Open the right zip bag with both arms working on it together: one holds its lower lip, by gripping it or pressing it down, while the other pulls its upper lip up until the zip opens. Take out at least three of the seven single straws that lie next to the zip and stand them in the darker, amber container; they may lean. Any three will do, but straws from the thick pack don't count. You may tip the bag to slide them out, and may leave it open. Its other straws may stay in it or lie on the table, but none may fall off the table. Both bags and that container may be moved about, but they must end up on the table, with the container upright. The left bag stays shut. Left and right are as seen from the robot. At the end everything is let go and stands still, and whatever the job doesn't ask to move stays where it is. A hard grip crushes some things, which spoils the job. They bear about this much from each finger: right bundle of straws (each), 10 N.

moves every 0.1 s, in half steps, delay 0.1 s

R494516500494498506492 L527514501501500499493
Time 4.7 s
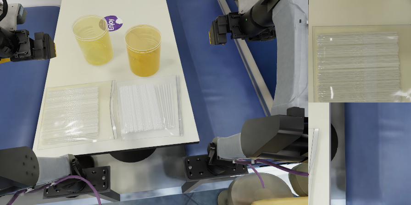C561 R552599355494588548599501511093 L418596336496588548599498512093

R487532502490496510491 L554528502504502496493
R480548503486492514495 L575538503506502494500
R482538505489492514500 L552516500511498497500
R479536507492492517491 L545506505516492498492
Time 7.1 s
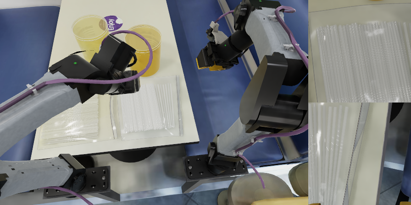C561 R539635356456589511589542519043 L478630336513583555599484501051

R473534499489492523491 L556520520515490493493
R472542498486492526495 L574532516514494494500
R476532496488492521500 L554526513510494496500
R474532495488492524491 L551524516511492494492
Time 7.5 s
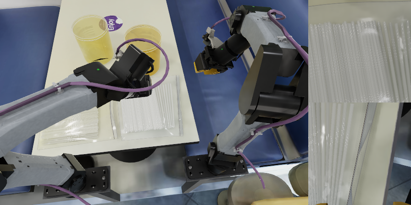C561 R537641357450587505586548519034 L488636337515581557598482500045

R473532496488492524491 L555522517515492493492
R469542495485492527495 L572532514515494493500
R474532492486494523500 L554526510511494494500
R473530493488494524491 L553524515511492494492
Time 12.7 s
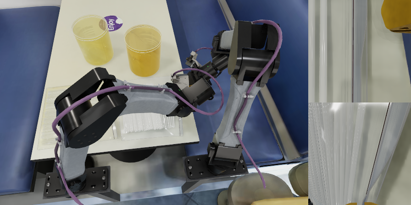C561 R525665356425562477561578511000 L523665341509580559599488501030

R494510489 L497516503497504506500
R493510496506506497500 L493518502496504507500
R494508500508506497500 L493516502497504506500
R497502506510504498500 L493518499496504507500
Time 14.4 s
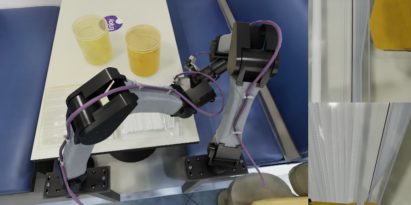C561 R524667354424561476561579509000 L524670342506582557600493501030

hold
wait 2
L499502499499500501470
L499502499499500501470
L499502499500500500490
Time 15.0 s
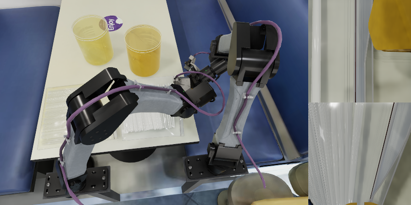C561 R523667354424561476561579509000 L524670342505582557600493501004

hold
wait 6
R496514501504502499500
R492528500507502498500
R494540500507502498500
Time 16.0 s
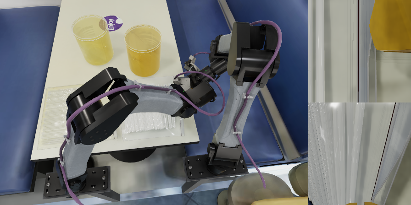C561 R523668353424561476561579509000 L524670342505582557600493501004

R499546504507502498500
R506544511507502498500
R509548508506502500500
R507542504 L500488500499502499497
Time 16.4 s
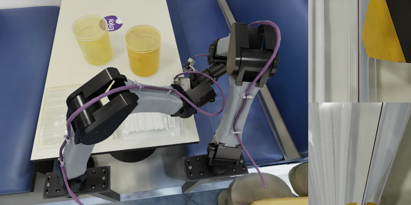C561 R523671353425562478561578511000 L523670342505582557600493501004

R504534501 L499474499499504499497
R506528500 L496458499497504503497
R506528500 L490442499497504506497
R506528500 L484418499497504509497
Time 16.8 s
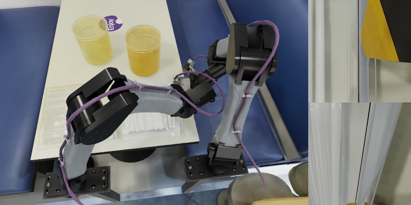C561 R522672353424561478561579510000 L523670342504582557600494501004

R506528500 L480396500499504507497
R507528501 L479382505
R510530501503498494500 L479372507
R511528503504498493500 L483382509
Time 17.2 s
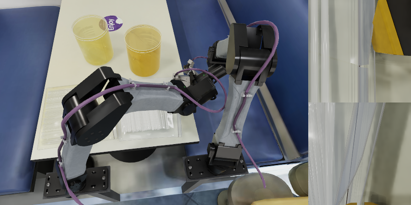C561 R522672353423560479559580509000 L521662340502583556600497500003

R510526501504498493500 L483410506
R516506501504498493500 L485430507
R521486501504496493500 L483438506
R531460508505502483500 L480426503
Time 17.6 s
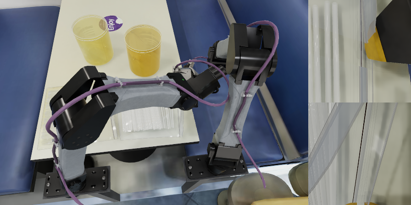C561 R522672353422559479559580509000 L521656340503583556600496500002

R540434513508506474500 L482412499
R534434514508506474500 L483414500
R527430521508508472516 L483410497
R522442521504512467516 L480412495
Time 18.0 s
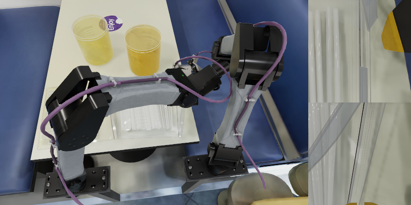C561 R526666356428567485566574512003 L520650340503583556600496500002

R517448525501514462529 L482424496
R516444532502514458518 L483434497
R512444537505514457526 L483446500
R513450532504514462517 L483450500
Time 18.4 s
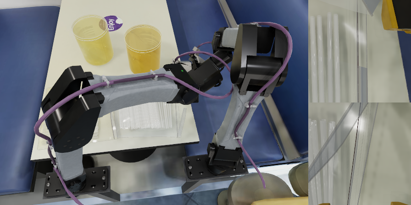C561 R527661361439578490578562509040 L520647340502583556600497500002

R516456524502514466509 L484450502
R516464515502510474500 L487450502
R514464511502508477517 L487450502
R512462511504508479517 L486450503
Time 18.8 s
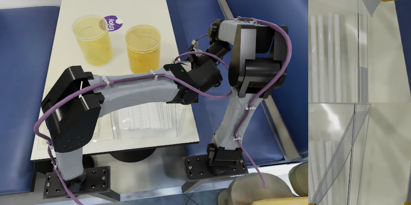C561 R528659364447585492585553504056 L519647339502583556600497500002

R510458515507508479510 L487450504
R509454517508506477500 L487450504
R512454517510506479500 L489450503
R510456515508506480500 L489450503
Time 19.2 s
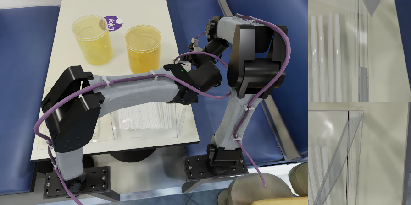C561 R528658367453588494588547503065 L519647339502583556600497500002

R511460508507506484500 L489450503
R510464504505504489500 L489450503
R509466503507502490500 L489448503
R507466504508502491500 L490454502
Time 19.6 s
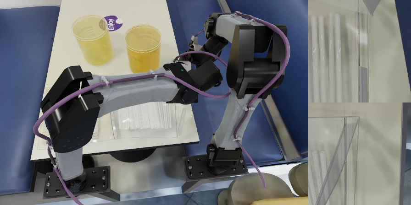C561 R529657367456589494590544501065 L519645339502583556600498500002

R509466506508500491500 L493466502
R507464504508500491500 L493482502
R507466504508500491500 L494488503
R506466506507500493500 L497488503
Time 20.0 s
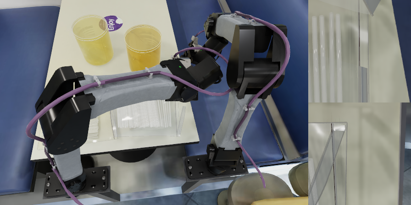C561 R529657367456590494590544501065 L518642339503583556600497500002

R506464506507500493500 L497486503
R506464506507500493500 L497486503
R506466506507500493500 L497486503
R506468503507500493500 L497486503
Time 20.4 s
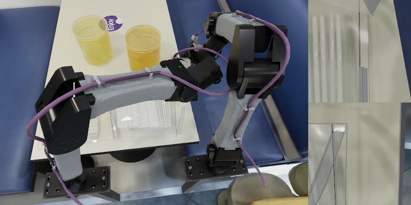C561 R529656367456590494590544501065 L518642339502583556600497500002

R506470503507500493500 L499486504
R506472503508500494500 L499488504
R504476501506500494500 L499488504
R504478501506500494500 L499488504
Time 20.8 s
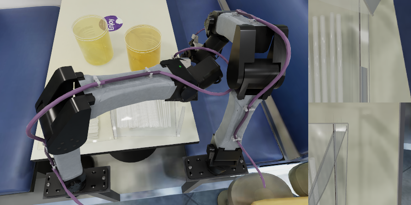C561 R529655367457590495590543501065 L518642339502583556600498499002

R504478501506500494500 L497488503
R503478503506500494500 L497488503
R503478503506500494500 L499488504
R503478503507500496500 L499488504
R504478504507502496500 L499488504
R504478504506502497500 L499488504
R504478504506502497500 L497490503
R504478504506500497500 L499488504
R504478504506500497500 L499490504
R504478504506500497500 L484492499501500496498
R504478504506500497500 L472494495501500493498
R504478504507500496500 L453506480500500497498
R504482501506500497500 L443520470501500501498
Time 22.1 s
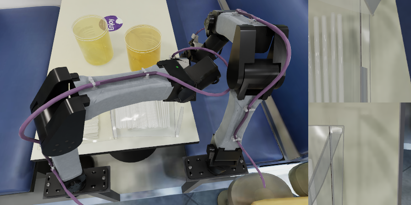C561 R529654368458590496590543502065 L514641337503583556600497499002

R504486501 L456548474500502511498
R503494500 L473568482502502518498
R503496500 L489556497503500514498
R503496500 L496560501505500518498
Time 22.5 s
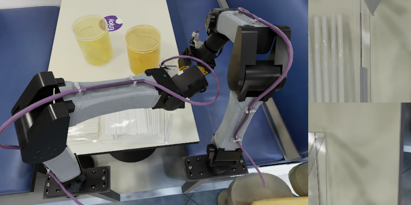C561 R529653368458591497591542502065 L508646333499584555600501499002

R504496501 L499568501505500521498
R503496500 L497576500503500525498
R503496500 L493574499502500524498
R501496501 L490558499503500520498
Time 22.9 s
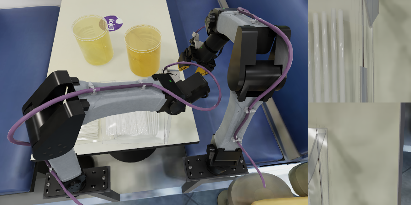C561 R529653368458591497591542502065 L509652334494583556600508499002

R501496501 L490550499502500521498
R503496503 L490548499502500524498
R503496503 L491552497502500527499
R501496501 L493546499502500527498
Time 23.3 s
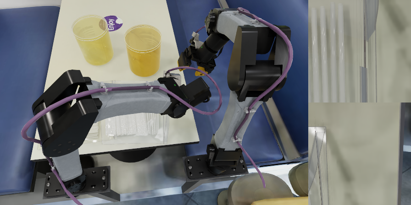C561 R530653368458591497591542502065 L508657334489582556599514499002

L496538499502500527498
L493534499502498527499
R503498500 L489530497502498524499
L483528495502498521499
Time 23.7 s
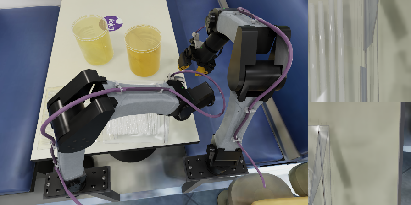C561 R530653368458591497591542502065 L510659335485581557598520499002

L481524493500498517499
L483522495500498517498
L486524495499498516499
L486524495499500516499
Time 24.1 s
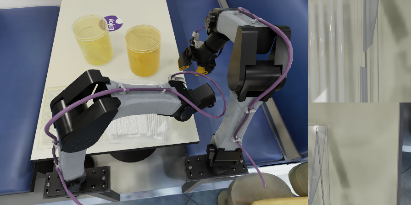C561 R530653368458591497591542502065 L510659335484580557598521499002

L486524495499500516499
L486524495499500516499
L486524495500500514499
L486524495500500514499
L486524495499500516499
L486524495499500516499
L486524495499500516499
L486524495500500514499
L486524495499500516499
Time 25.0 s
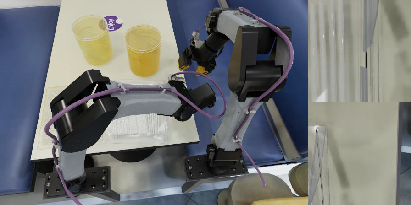C561 R530653368459591497591541503065 L509660335483580557598521499002

L486522495500500514499
L487518496500500511499
L489516495500500511499
L489516495500500511499
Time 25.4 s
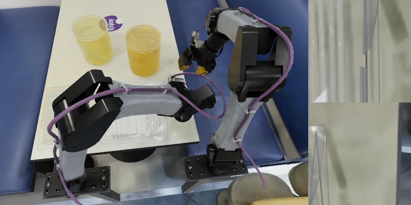C561 R530653368459591497591541503065 L509660334482580557597523499002

L489516495500500511499
L489516495500500511499
L487516496500500511499
L489514497500498508499
L492508500500498506499
L493506499
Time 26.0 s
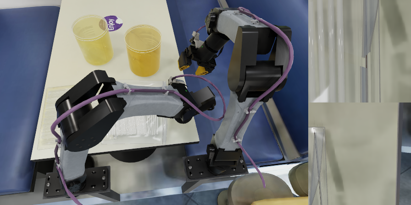C561 R530653368459591497591541503065 L509662334480580557597526498002

L494504500
L494504500
L494504500500498508499
L494504500502498513499
L494504500500498517499
L493502499502500518499
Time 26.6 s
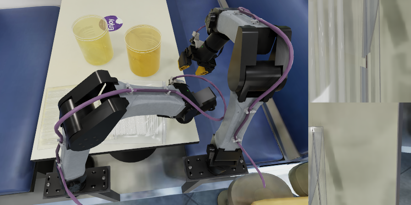C561 R530653368459591497591541503065 L509662334477579557596529499002

L493500499502500518499
L490500499500498520499
L490498499500498520499
L487500499502498521499
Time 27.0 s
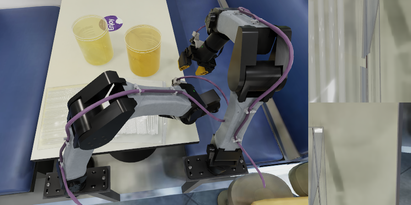C561 R530653368459591497591541503065 L509662334471577557593536498002

L486500497502498521499
L486500497502498521499
L487500499502498521499
L486498497500498520499
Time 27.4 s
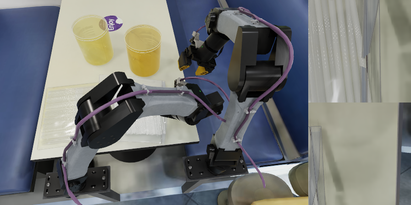C561 R530653368459591497591541503065 L509662334465574557590543499002

L483498497500498517499
L479498496500498514499
L477500495499498510499
L477502495500498508499
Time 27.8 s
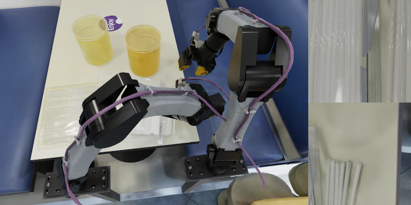C561 R530653368459591497591541503065 L508661334462572558588548499002

L469500495500498506499
L456500494500498506499
L446498495
L446498495
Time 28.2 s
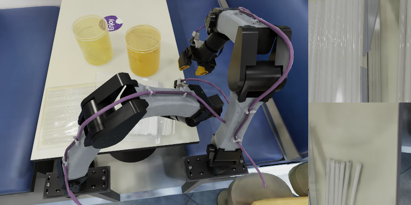C561 R530653368459591497591541503065 L504661333459570559586551499002

L458496498497498483499
L462496499497498466499
R480506486500502492500 L465492502496498455499
R463510472500504486500 L477488503495498445499
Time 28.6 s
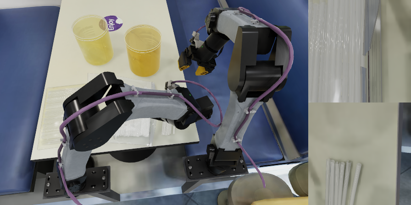C561 R530653367459591497591541502065 L497660332464572559589545499002

R446514464501506479500 L492468503496500441499
R443510473507510476500 L499448501495502439499
R449514484509514476500 L503430500495504442499
R456518491509516476500 L503426500495504448499
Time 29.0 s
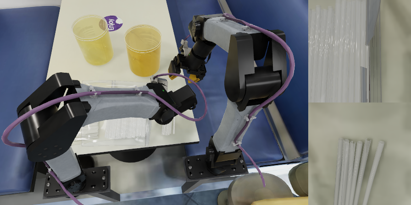C561 R519655357469595493595531503065 L493653332482579558598522501002

R473516505511516483500 L504452499495504462499
R480518514515514484500 L501464496494504472499
R483518520520512488500 L500470494493506479499
R483518520521510490500 L497464494494504480499
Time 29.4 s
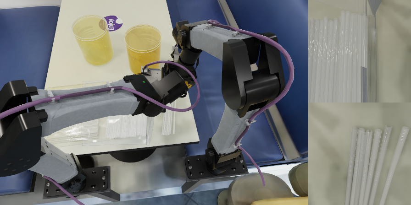C561 R515659354478597495597522499065 L492646332492581558600509500002

R481514520521506493500 L496460496498504482499
R483512526521506495500 L500468497498502484499
R485512530521506495500 L503476500498502487499
R486512529521506495500 L504482501498502487499
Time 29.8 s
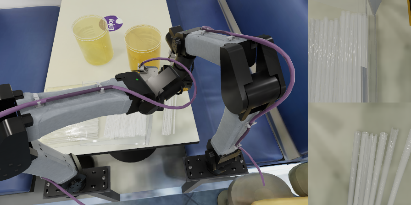C561 R512661353481598499598519499065 L491643331494582557600507500002

R485512527520506497500 L507480504500502486499
R485510527520504497500 L507480504500502486499
R485508530520504497500 L507480504500502486499
R486504529518504498500 L509480506500502486499
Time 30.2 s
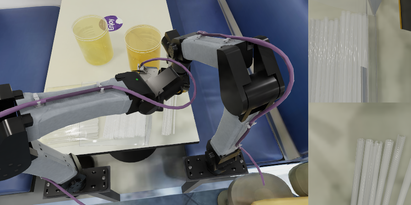C561 R511664353483598503599517500065 L491643331494582556600508499002

R491502527516504498500 L507480504500502486499
R495500526513504498500 L507480504500502486499
R496498524511504500500 L507480504500502486499
R495498523511504500500 L509480506500502486499
